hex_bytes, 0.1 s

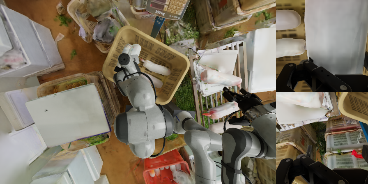R 511 606 -95, 6 89 45, -99 2 10, 87. L -76 1004 58, -1 100 -1, -87 0 49, 82. Camera 1051, 0 98 -18, 100 0 0

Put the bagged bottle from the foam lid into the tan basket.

80080080080080080000E7AF7E896C7F77FB7E383A
